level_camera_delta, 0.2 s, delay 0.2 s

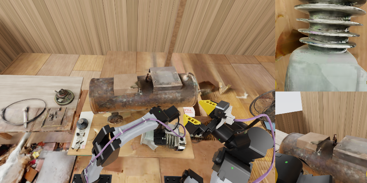R 224 418 258, -63 -3 78, 78 3 63, 93. L 152 736 292, 21 98 7, -9 9 -99, 93. Camera 862, 2 77 63, 100 -2 0

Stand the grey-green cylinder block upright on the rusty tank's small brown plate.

R497499496501499500500 L518509493498510497500
